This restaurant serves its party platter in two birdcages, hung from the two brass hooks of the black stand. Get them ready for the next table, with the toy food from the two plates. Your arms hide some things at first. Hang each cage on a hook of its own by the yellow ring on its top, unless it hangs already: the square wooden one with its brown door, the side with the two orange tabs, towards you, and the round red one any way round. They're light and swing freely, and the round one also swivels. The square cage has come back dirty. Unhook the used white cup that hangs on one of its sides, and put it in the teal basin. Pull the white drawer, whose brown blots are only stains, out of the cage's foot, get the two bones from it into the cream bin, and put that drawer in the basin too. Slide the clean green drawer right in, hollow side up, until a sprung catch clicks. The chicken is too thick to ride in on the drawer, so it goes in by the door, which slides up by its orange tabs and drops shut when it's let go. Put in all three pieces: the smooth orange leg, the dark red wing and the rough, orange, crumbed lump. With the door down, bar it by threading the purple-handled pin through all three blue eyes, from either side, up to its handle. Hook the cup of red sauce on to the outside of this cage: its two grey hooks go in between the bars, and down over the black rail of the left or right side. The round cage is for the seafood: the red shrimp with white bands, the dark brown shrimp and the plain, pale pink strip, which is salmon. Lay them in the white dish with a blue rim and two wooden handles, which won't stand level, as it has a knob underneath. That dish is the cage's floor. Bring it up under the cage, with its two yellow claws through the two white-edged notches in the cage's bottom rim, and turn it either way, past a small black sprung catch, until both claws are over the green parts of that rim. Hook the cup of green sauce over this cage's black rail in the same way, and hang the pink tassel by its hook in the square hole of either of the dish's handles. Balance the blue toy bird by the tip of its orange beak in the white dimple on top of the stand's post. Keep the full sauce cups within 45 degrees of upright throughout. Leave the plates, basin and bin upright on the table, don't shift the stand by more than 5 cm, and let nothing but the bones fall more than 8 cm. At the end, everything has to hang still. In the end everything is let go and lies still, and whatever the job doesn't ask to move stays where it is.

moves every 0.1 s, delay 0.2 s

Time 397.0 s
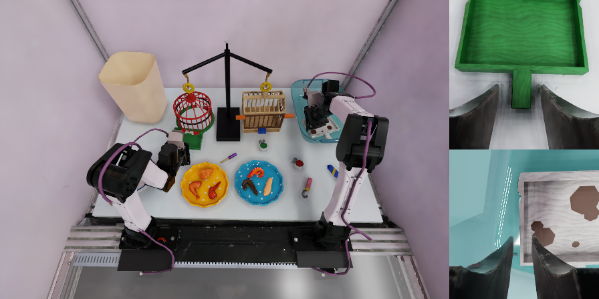C559 R589705399487591539596501528019 L447710374508544589600500491044

R494448494504502506500 L501498505
R491448492504503510500 L501498505
R488451490505505516500 L502498505
R487451489506507521500 L502498505
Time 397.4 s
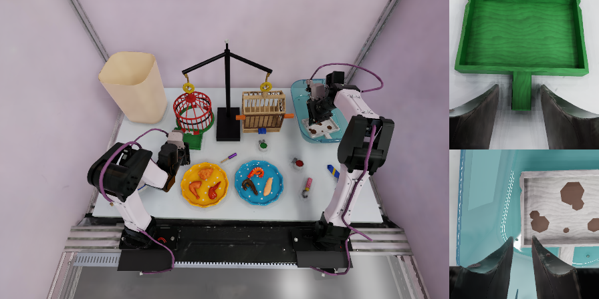C559 R589694400487590541596501529019 L447710374509543590600499491044

R486457485507508525527 L501499503
R484462482507508528527 L501499502
R481471479506508529519
R480476480506508530500
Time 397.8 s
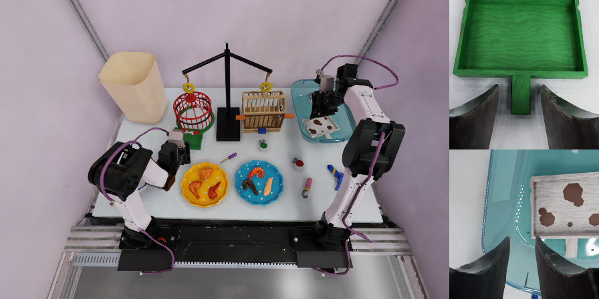C559 R587682399476584549596514524035 L447710375509543590599500490044

R479478482507508530500
R479476484508508530500
R480474485509508530500
R481472486509508530500
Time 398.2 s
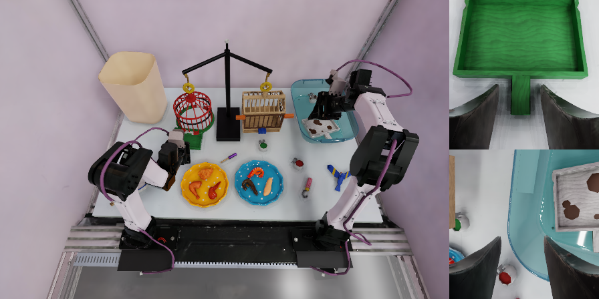C559 R584678393462574555592536516045 L447710375510543590599500489044

R481472486509508530500
R482473486509509530500
R482472485509509530500
R482471485509509530500
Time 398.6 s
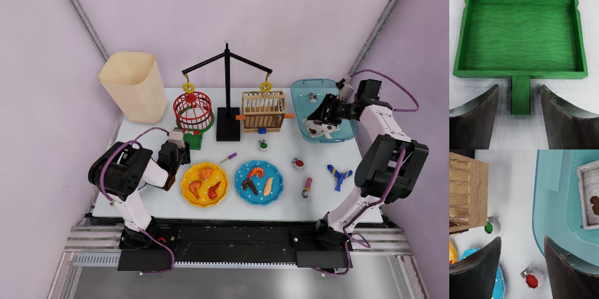C559 R581674389451560564582556510045 L447710375510543590599500489044

R483469486510508530500
R483469486510508529500
R483470485509507529500
R483471485509507529500
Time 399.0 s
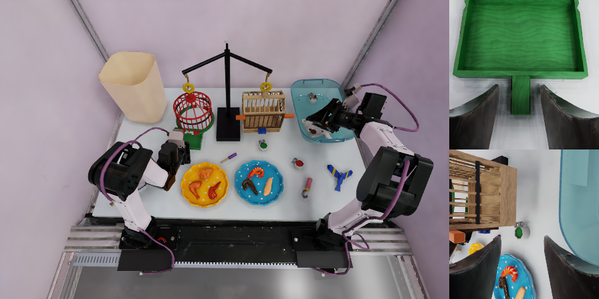C559 R577669384446543572566575506045 L447710375510543590599500489044

R482472485508505530500
R480473485507504530500
R480474485506501529500
R478474485506500529500
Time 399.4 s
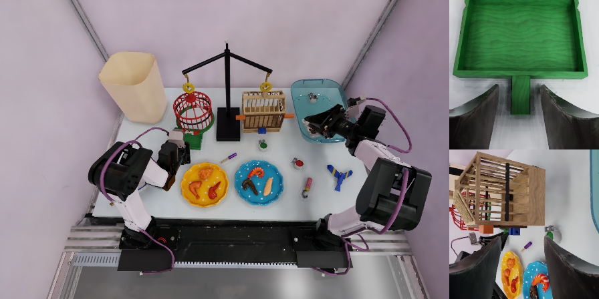C559 R573666380444525579545589504045 L447710375510543590599500489044

R478478487505497527500
R477484488503496524500
R479490490501495519500
R482497491499495515500
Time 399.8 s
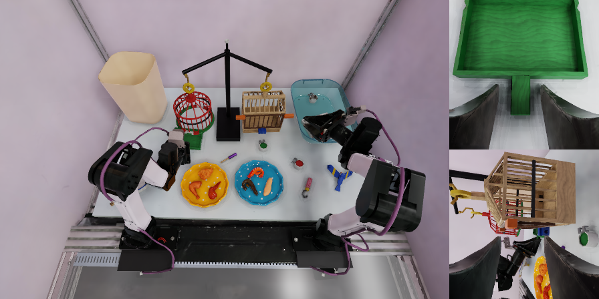C559 R569661377443507582521597506045 L447710375510543590599500489044

R485500492499495512500
R487504493498495510500
R488507493496496509500
R488508493496496508500
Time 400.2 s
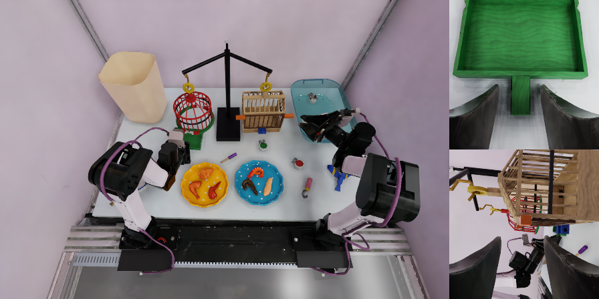C559 R565660376440499580508599508045 L447710375510543590599500489044

R488509493496496507500
R490509494496497506500
R492508493496497504500
R494506493497498503500
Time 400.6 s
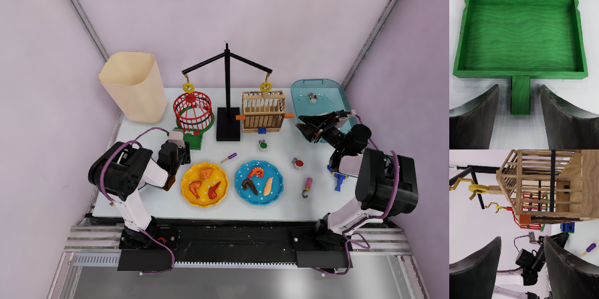C559 R563661377438496578502600506045 L447710375510543590599500489044

R495505493497498502500
R495506494497498502500
R495506494497498502500
R495505494498499502500
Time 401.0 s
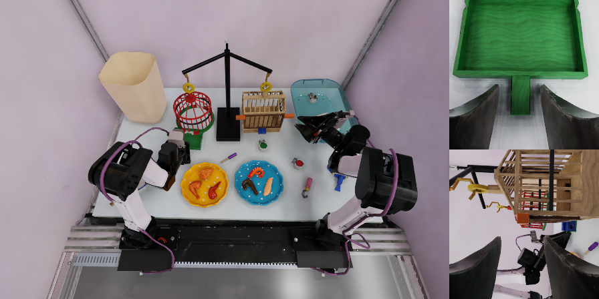C559 R562661376437496578500600505045 L447710375510543590599500489044

R496504496
R498502498
hold
hold
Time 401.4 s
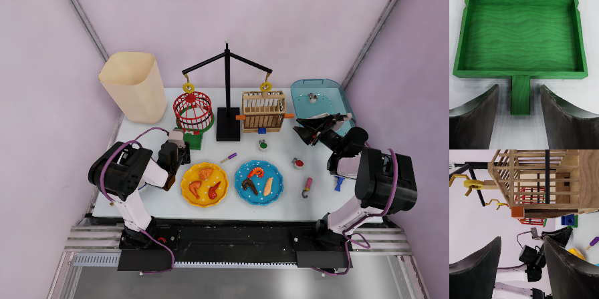C559 R561663375436497577498600503045 L447710375510543590599500489044

hold
hold
R499500504 L500499500500500500460
R497499506499500499500 L500499500500500500460
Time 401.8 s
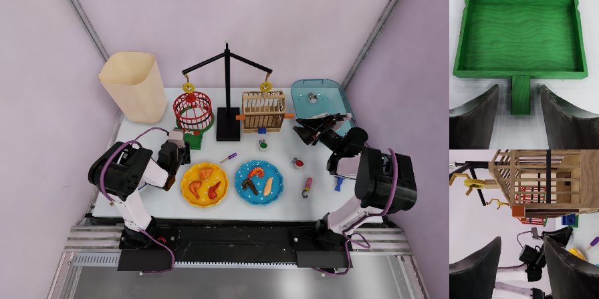C559 R561662375436496577498600503045 L447710375510543590599500489044

R493497513 L500499500500500500468
R490494519500499498500 L500500500500500500481
R489492525501500497500 L500500500500500500481
R490493527501502497500 L500500500500500500481
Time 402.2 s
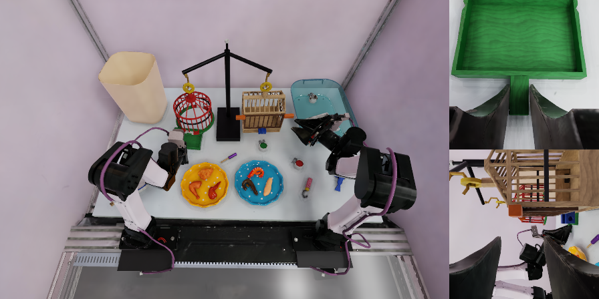C559 R559663375434497575498600502045 L447710375510543590599500489020

R494496522500503497500
R498499518499503498500
R502499514500504498500 L499500497498499501490
R503498511500504498500 L498501495496499502490
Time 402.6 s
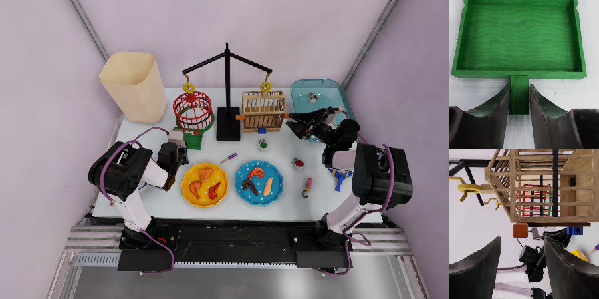C559 R554661380432498574499600502045 L447710375510543590599500489020

R503497509501503498500 L497495493495498502490
R503496508502502498500 L494490490494496502490
R503495507502502498500 L497481484495493502490
R503495507502502498500 L500474481496491502490
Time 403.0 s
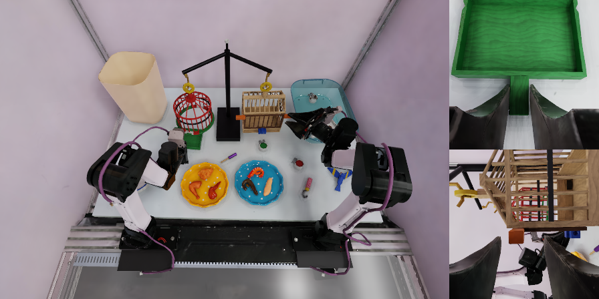C559 R554662381433499574499600500045 L447709375509545589599501490020

R503495507502502498500 L511473475498490501490
R502497505 L515475471498489501490
R501499502 L511485473497490501490
L512491473496490501490
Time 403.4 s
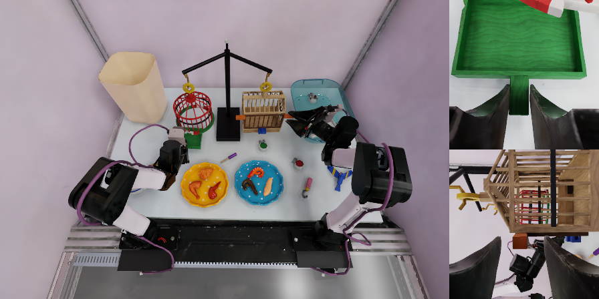C559 R555661383434499575501600502045 L450700370505545589600501493020

L514493475496490501490
L521491473497490501490
L528488474499492501490
L527488476500492501490
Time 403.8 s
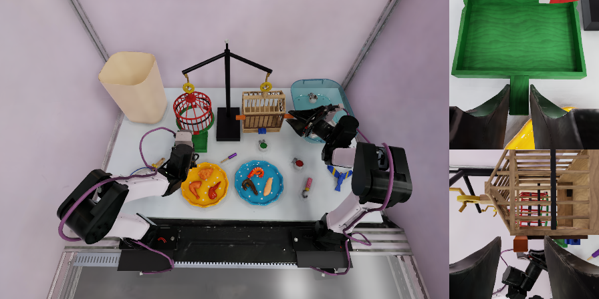C559 R555661383435499576501600502045 L458697362502548588600501497020

L524489477500491501490
L511493484499491502490
L511497485499491503490
L514501484498492504490
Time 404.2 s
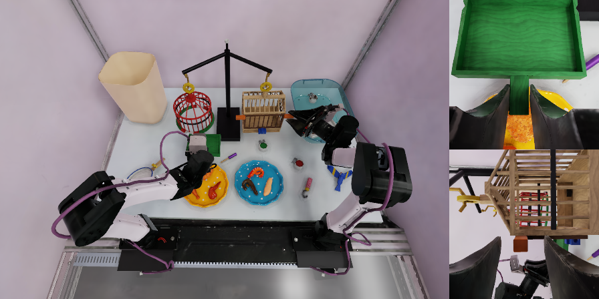C559 R555661383435499576501600502045 L472692355504547588600499496020

L522503480498493505490
L516502484498495505490
L514501486499494505490
L513501487499494506490
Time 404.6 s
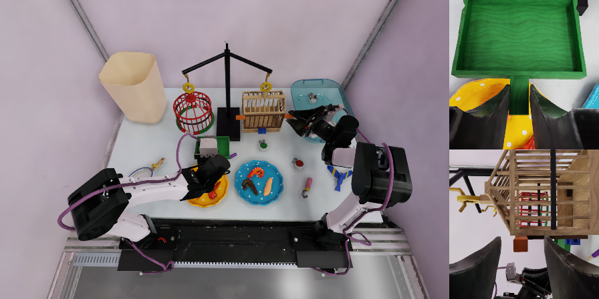C559 R555661383435499576501600502045 L483691351504549587600498497020

L522501484499494506490
L530500482499496506490
L528500484499495506490
L524500486500495508490
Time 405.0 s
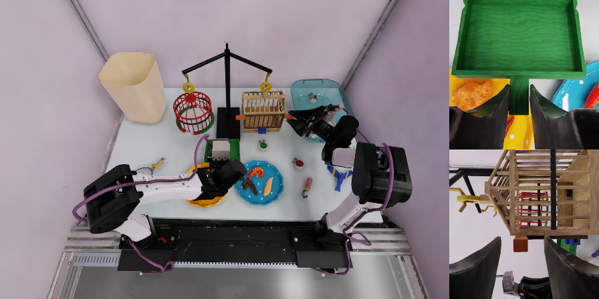C559 R555661383435499576501600502045 L491690347503550586600498498020

L523499489500495508490
L524498491501495509490
L523498493501495509490
L523497497502495508490
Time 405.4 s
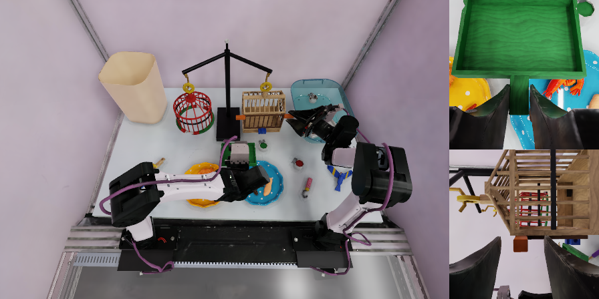C559 R555661383435499576501600502045 L508689342504553585600497497020

L523497499502496508490
L522496502502496508490
L520494508503496507490
L515495511503496507490
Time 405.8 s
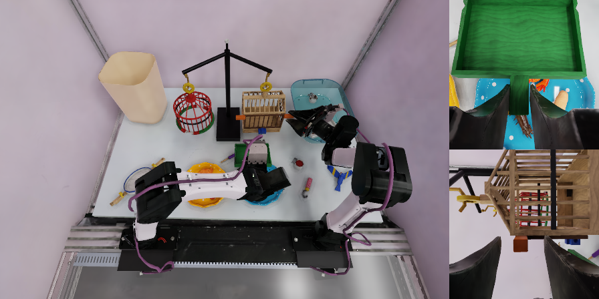C559 R555661383435499576501600502045 L522687341504554584600496498020

L508496512503496507490
L502498514503496507490
L497499514503496508490
L493499515503496508490
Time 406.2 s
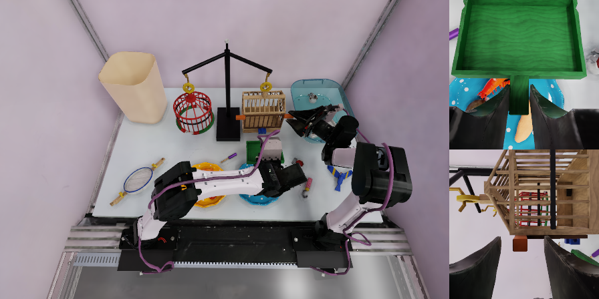C559 R555661383435499576501600502045 L533685344504554584600494499020

L490500515503496508490
L486501515503497508490
L484501514503497508490
L484501514503497508490
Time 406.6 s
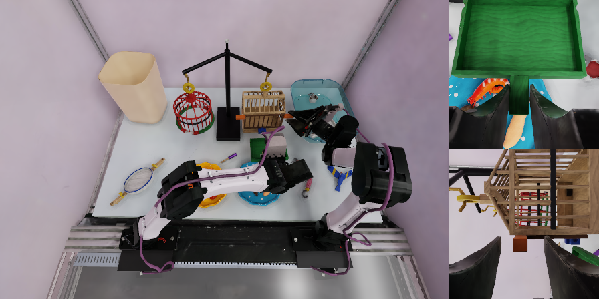C559 R555661383435499576501600502045 L536685346504553584600493500020

L486501514503497508490
L487501513503498507490
L488501513503498507490
L489501510502498506490
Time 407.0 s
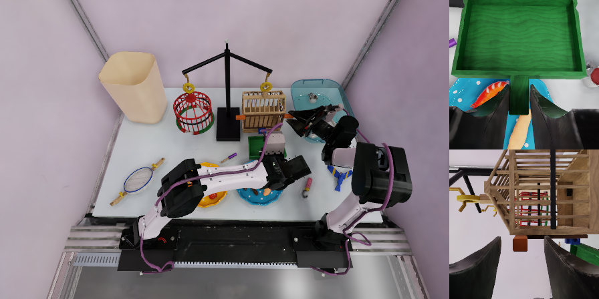C559 R555661383435499576501600502045 L535685349502553585600495501020

L489501508502498506490
L489501506502498506490
L490502505502498506490
L490502505502498506490
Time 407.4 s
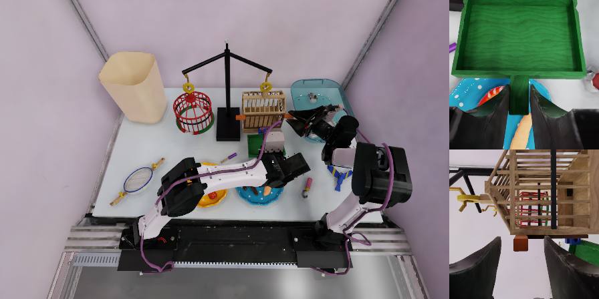C559 R555661383435499576501600502045 L534684350501553585600495501020

L490502505502498506490
L490501505502499506490
L491500504502499506490
L493499502502499504490
L495500500501499503490
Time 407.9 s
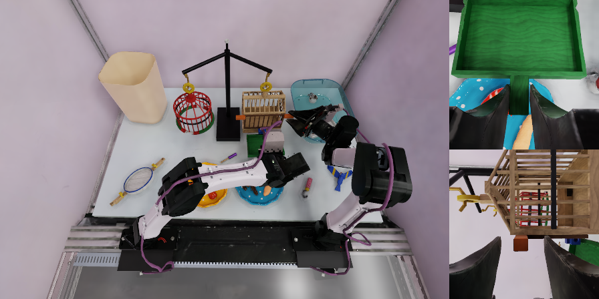C559 R555661383435499576501600502045 L534685351500553585600497502020

L497500500
hold
hold
hold
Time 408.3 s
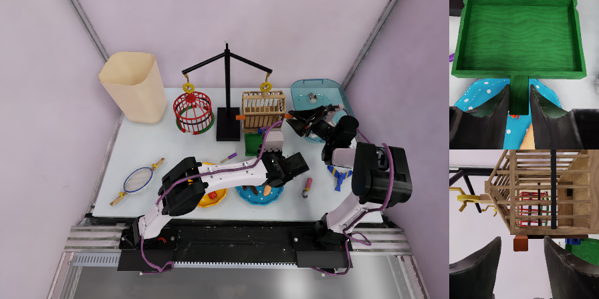C559 R555661383435499576501600502045 L532685352497551586600501503020

hold
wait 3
R500499500500500500460
R500500500500500500460
R500500500500500500466
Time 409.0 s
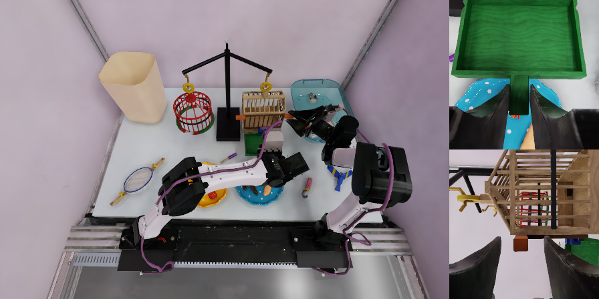C559 R555661383435499576501600502040 L532685352497551586600501503020

R500501500500500500487
R500501500500500500487
R500501500500500500487
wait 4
L503499498502500500490
L505498497504500501490
L504496501506499501490
L501494506506498501490
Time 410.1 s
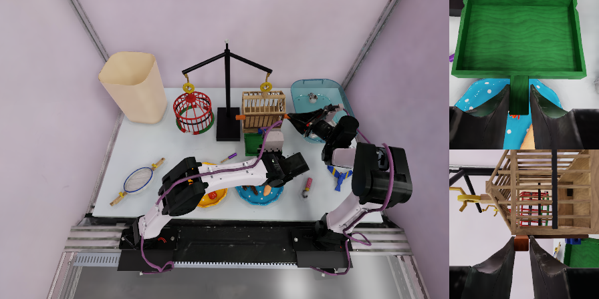C559 R555661383435499576501600502014 L532685352497551586600501503020

L500492507505499501490
L501490508504499500490
L502489508504500499490
L502489508503500499490
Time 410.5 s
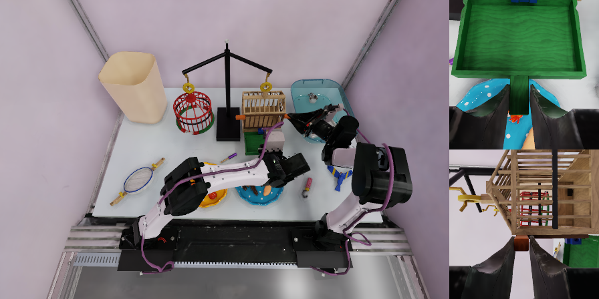C559 R555661383435499576501600503014 L532685353495549587600502504020

L501488510503500499490
L501487511503500498490
L501487512503500498490
L501488511503500498490
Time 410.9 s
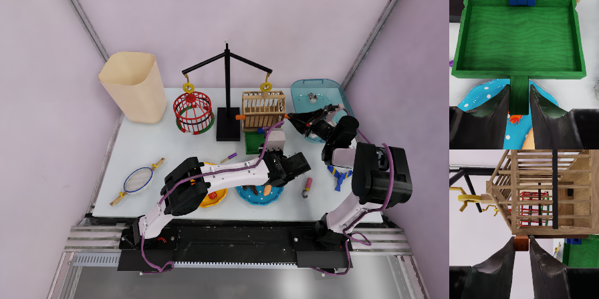C559 R555661383435499576501600503014 L532684354496548587600503504020

L502488508503500498490
L502489506502500498490
L502489505502500498490
L502489505503500498490
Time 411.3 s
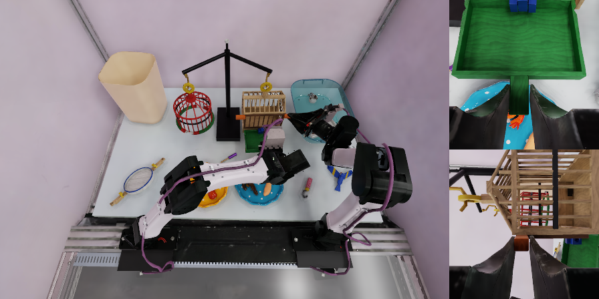C559 R555661383435499576501600503014 L532684355495548588600503504020

L503492503504501498490
L503495501506501498490
L502500500511501498490
L501505499515501499490
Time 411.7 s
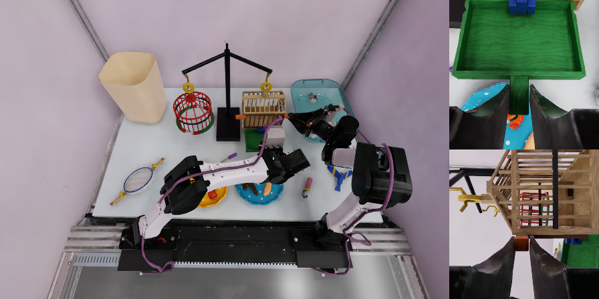C559 R555661383435499576501600503014 L532683356496548588600502503020

R499502499 L499507498518501499490
R499503499 L497506498517502500490
R499503499 L498504498516502499490
R499502499 L498502499514503499490
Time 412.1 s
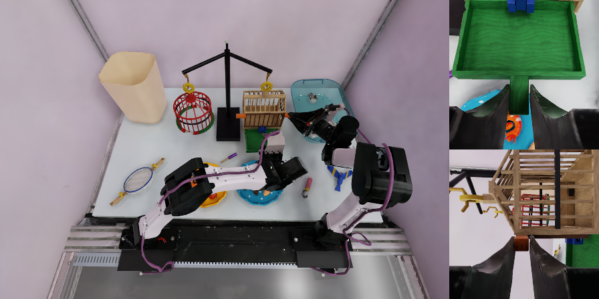C559 R555660383436498577501600504014 L533687356496535593600501503020

R499502499 L499499500511503499490
L500497500509502499490
L501494500506502499490
L501493499504501499490
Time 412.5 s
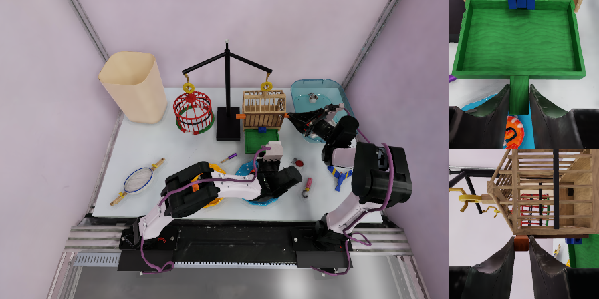C559 R555661383436498577501600504014 L532691356498523597600502501020

L499495501503500499490
L498497503503500499490
L498499506505500499490
L498500508506500499490
